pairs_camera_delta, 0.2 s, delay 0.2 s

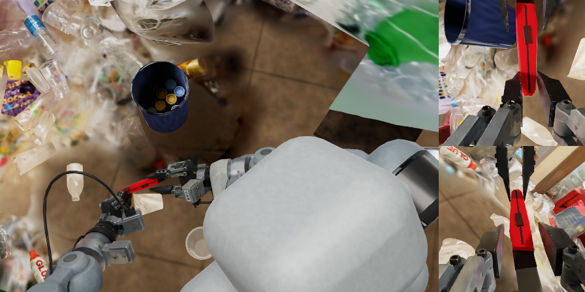R -165 90 1322, -96 11 27, -23 -86 -46, 36. L -220 112 1314, 19 -50 84, 23 86 46, 16. Camera 1484, 0 -31 -95

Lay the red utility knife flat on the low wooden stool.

R: position x=-1 y=-1 z=+4 rotation rx=+0.2 ry=+0.4 rz=+0.0 grip=-28 | L: rotation rx=+0.0 ry=+0.0 rz=-0.1 grip=-15
